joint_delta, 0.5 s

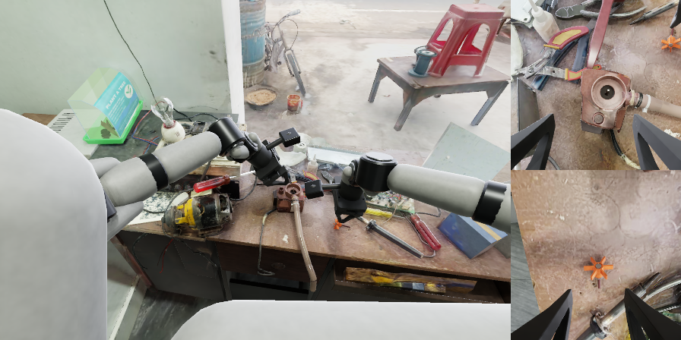R joints -36 45 -58 -108 -24 53 -66, 470 -170 73, 1 -1 -100, 100 -9 1, 44. L joints -38 28 -49 -91 16 38 -39, 558 -7 133, 19 -59 -79, -95 -30 0, 65. Torso joints 707. Base. Camera 64 61 639, 71 0 -71, 1 -100 1

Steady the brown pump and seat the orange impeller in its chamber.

R492482482525478494491501 L505485496538472461475499 B500500500
